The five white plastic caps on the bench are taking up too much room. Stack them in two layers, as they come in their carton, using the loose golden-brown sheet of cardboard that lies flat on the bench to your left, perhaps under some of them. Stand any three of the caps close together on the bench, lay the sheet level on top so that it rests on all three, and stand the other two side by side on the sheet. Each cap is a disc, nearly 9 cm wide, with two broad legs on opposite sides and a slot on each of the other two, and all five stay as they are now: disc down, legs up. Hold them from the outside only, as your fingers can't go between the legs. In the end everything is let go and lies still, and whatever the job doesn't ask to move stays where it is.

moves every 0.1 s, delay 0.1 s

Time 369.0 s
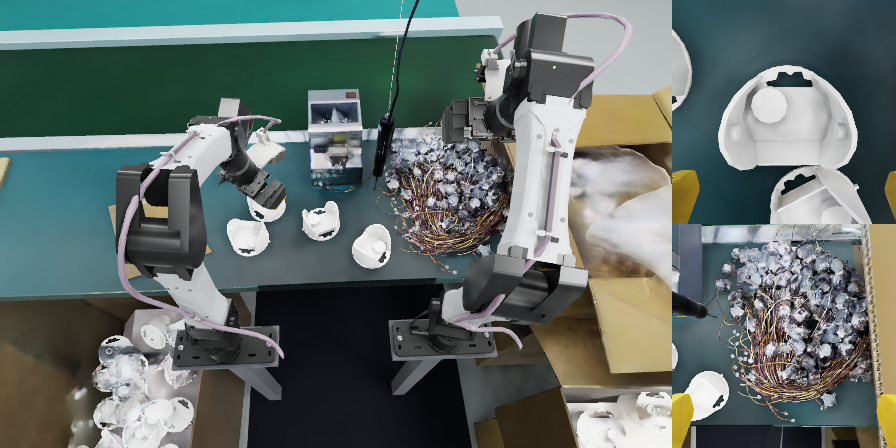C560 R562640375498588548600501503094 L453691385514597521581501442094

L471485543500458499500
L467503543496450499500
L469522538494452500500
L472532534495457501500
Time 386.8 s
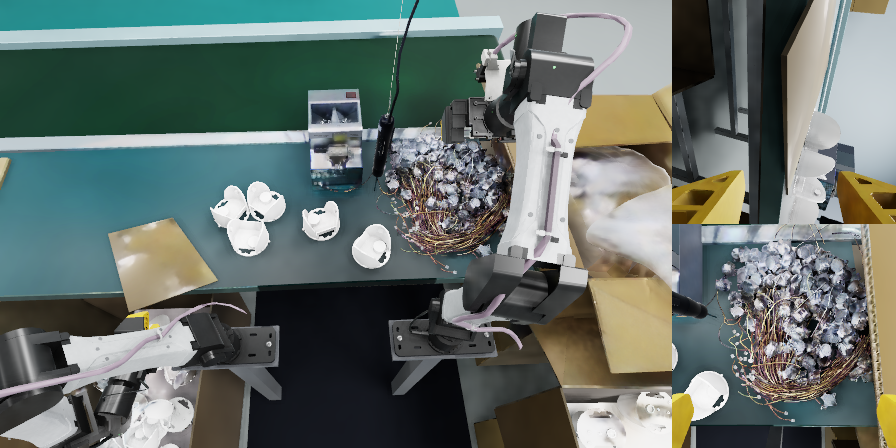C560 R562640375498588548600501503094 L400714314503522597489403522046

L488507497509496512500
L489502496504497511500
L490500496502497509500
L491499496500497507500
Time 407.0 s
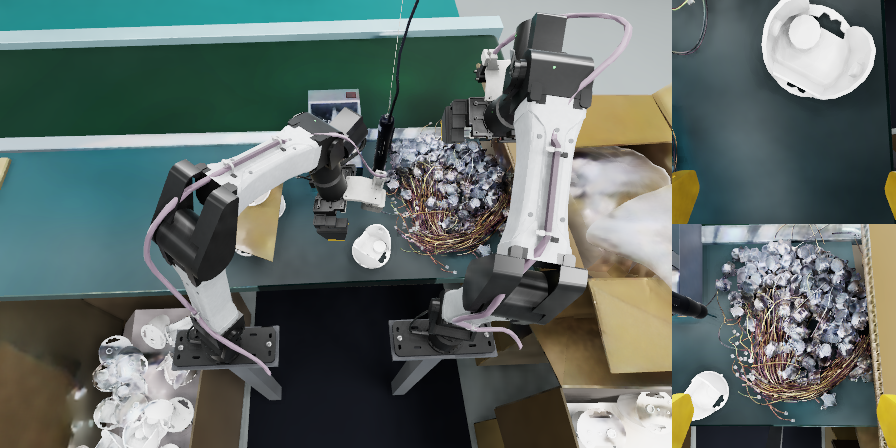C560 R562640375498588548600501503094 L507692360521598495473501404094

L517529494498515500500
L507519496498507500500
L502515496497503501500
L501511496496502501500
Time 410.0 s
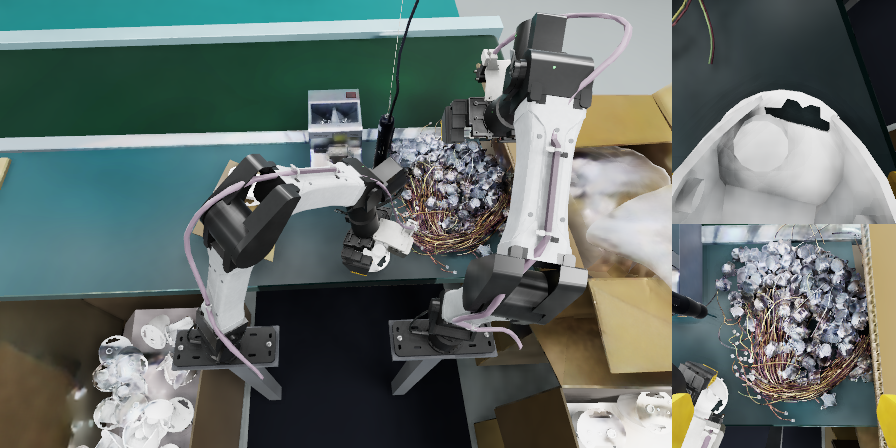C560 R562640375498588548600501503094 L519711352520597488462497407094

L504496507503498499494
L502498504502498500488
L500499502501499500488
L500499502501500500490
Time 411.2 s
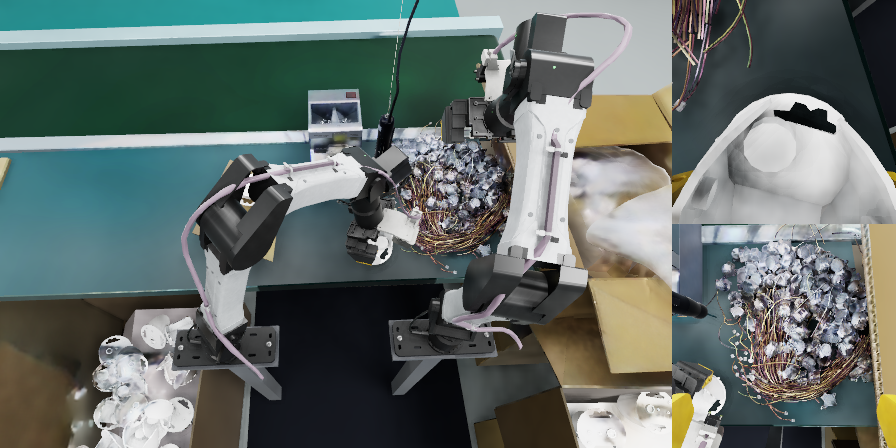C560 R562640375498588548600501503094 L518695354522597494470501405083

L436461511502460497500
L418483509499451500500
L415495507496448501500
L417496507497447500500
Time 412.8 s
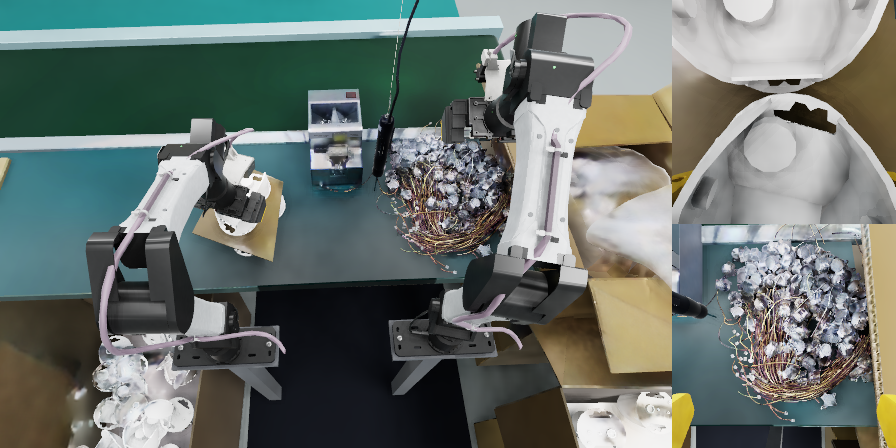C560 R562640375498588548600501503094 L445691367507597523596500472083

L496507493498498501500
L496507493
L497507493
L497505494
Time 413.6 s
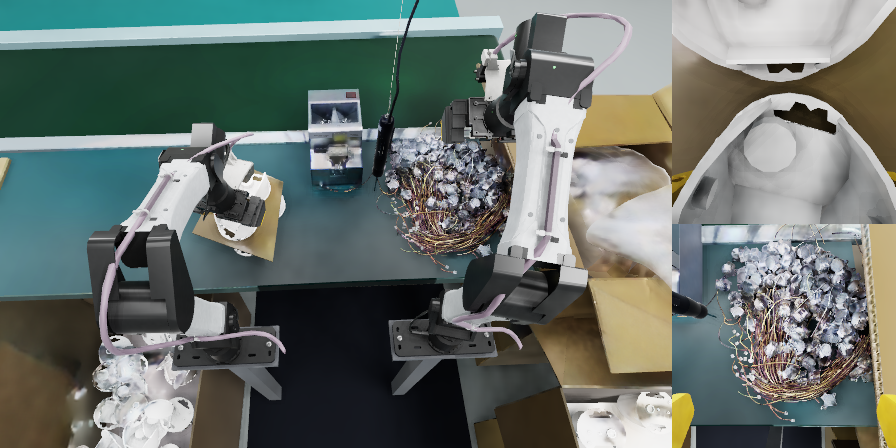C560 R562640375498588548600501503094 L444693366506598521596500474083

hold
L500502500
L500504500
L500504499500500500514
L500501500500500500512
L500500500500500500508
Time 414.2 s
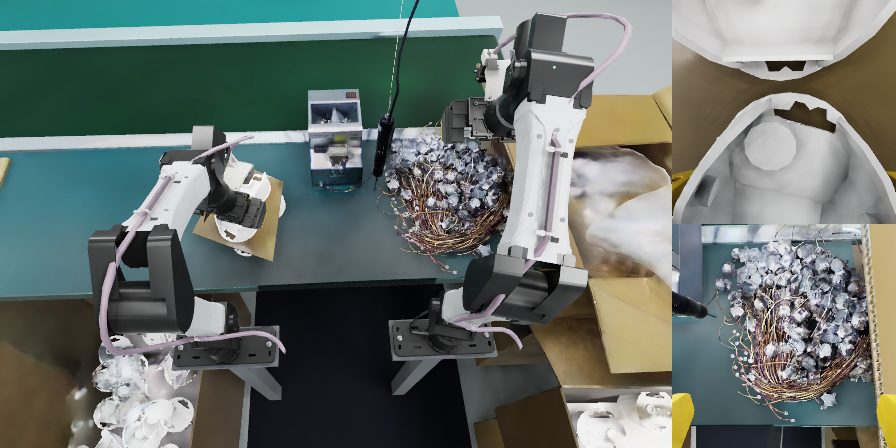C560 R562640375498588548600501503094 L444695365506598521596500474093

hold
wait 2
L499483500504500500500
L497467499507500500500
L495447493506499500500
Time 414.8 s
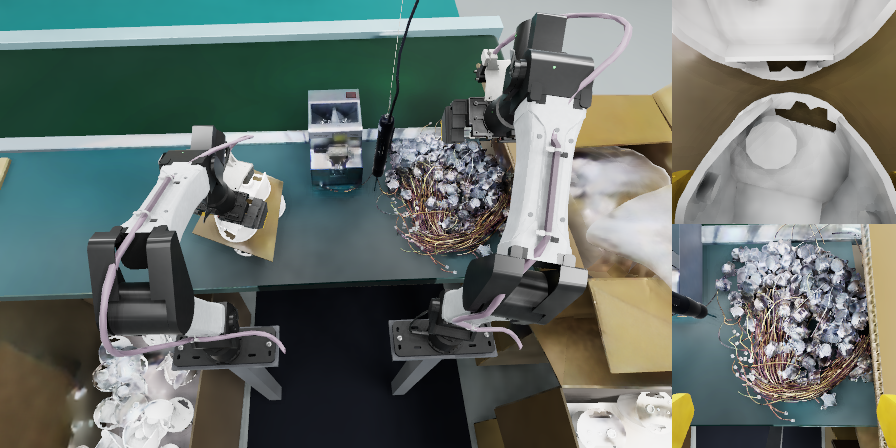C560 R562640375498588548600501503094 L444692364506597522597500474094

L493434492506499500500
L478434492506493500500
L463440488505486501500
L457455487503484501500
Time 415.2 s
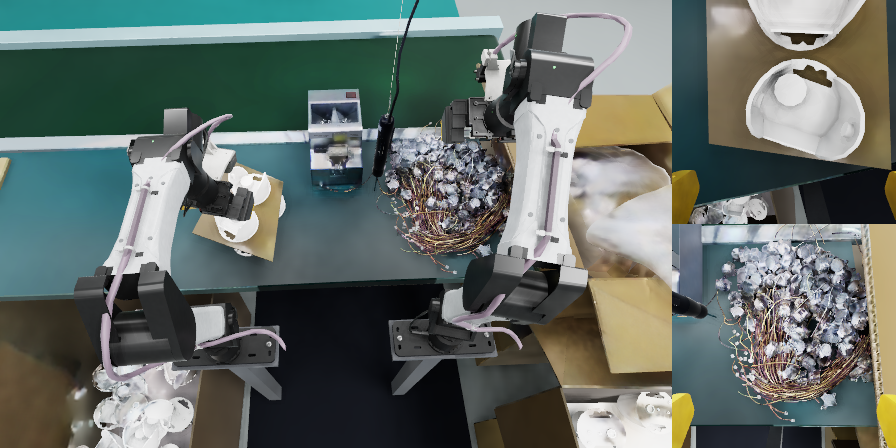C560 R562640375498588548600501503094 L434671357502597524599501489094

L460465489501485500500
L471478492499490500500
L481487495498494499500
L492495499498499499500
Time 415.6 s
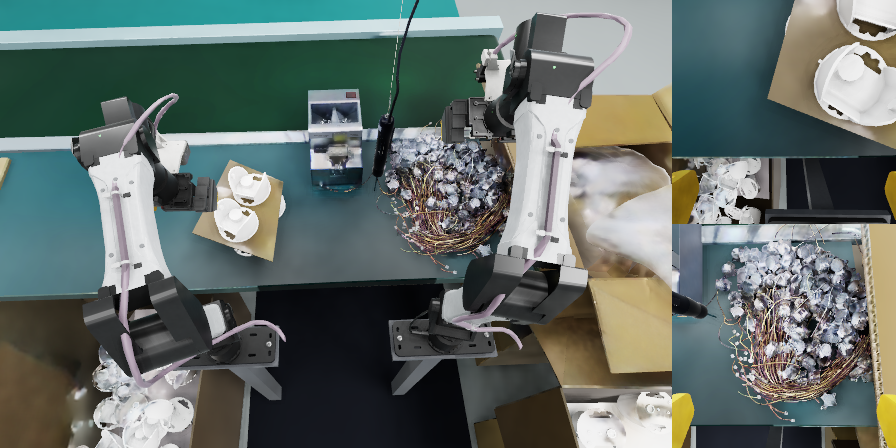C560 R562640375498588548600501503094 L424665354498597524600501504094

L497496501
L500495503
L501495503
L501495503
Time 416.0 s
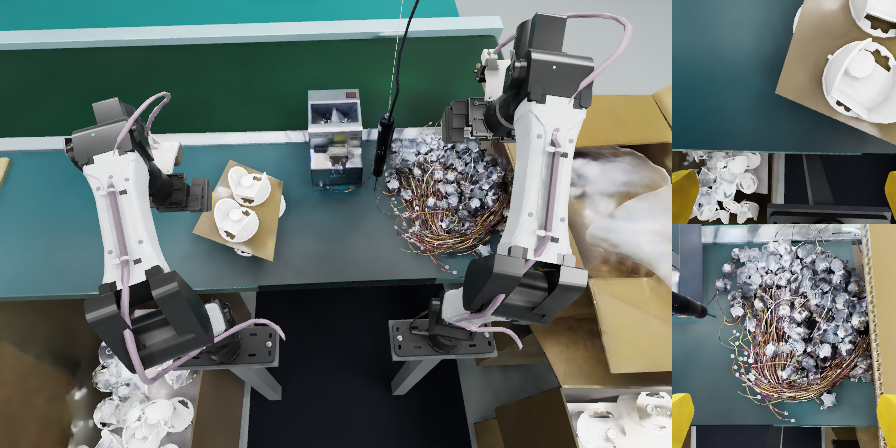C560 R562640375498588548600501503094 L423665353498597523600501505094

L501495503
L501496503
L501498502
L502499501
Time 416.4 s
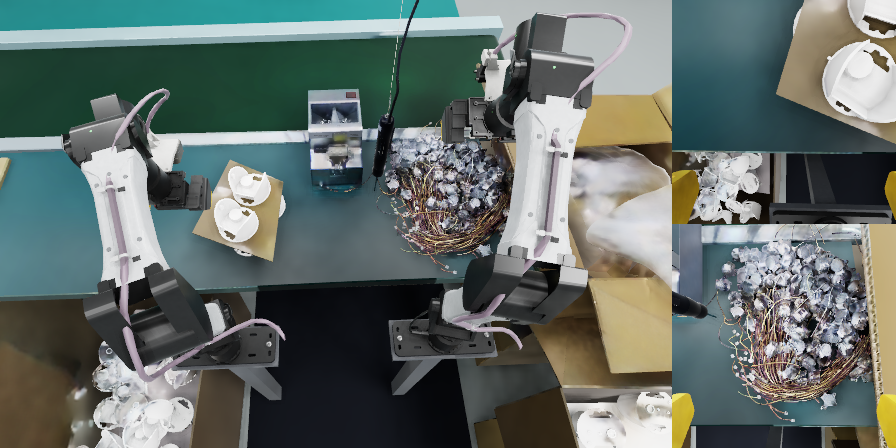C560 R562640375498588548600501503094 L423664354498597523600501504094

hold
hold
hold
hold
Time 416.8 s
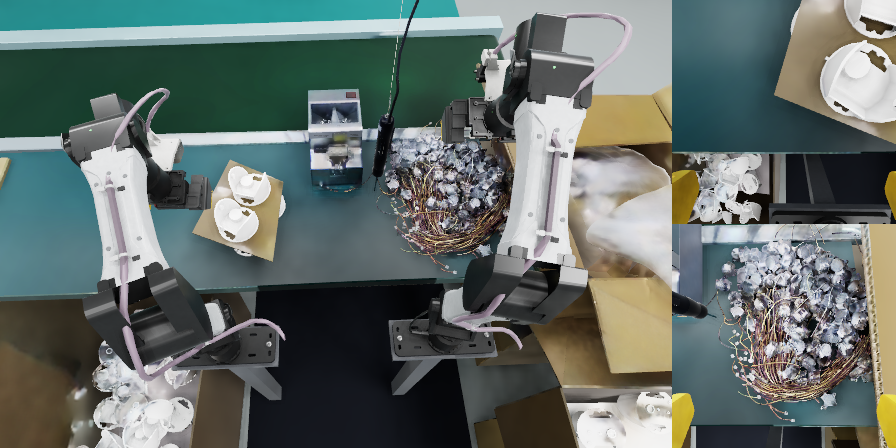C560 R562640375498588548600501503094 L424664354499597523600501503094

hold
hold
hold
hold
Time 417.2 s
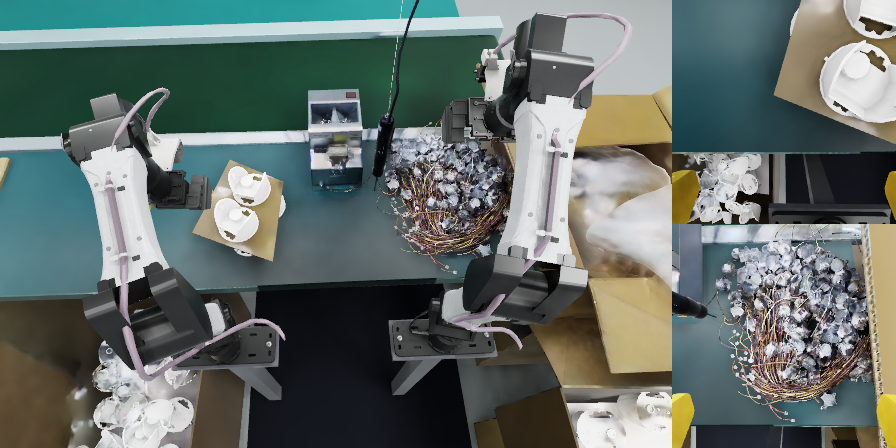C560 R562640375498588548600501503094 L424664354499597523600501503094

hold
hold
hold
hold
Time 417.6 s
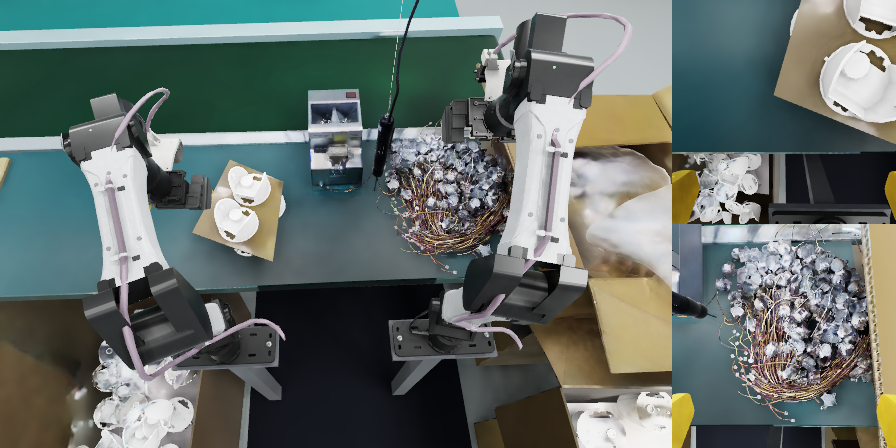C560 R562640375498588548600501503094 L424664354499597523600501503094

hold
hold
hold
hold
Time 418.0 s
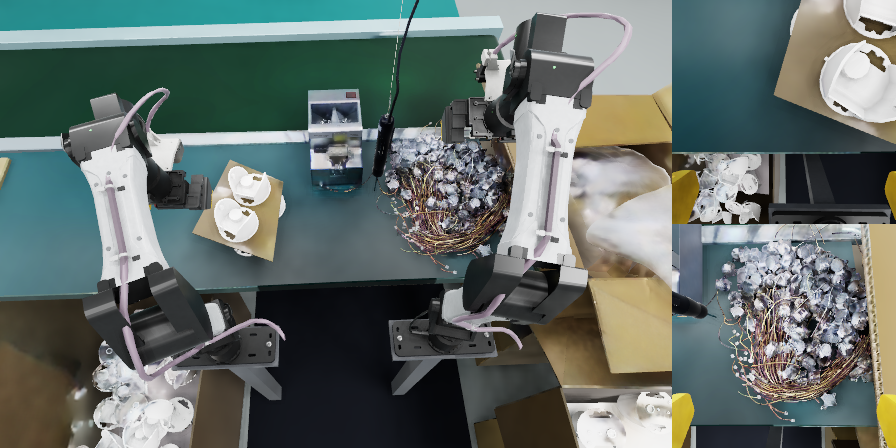C560 R562640375498588548600501503094 L424664354499597523600501503094

done
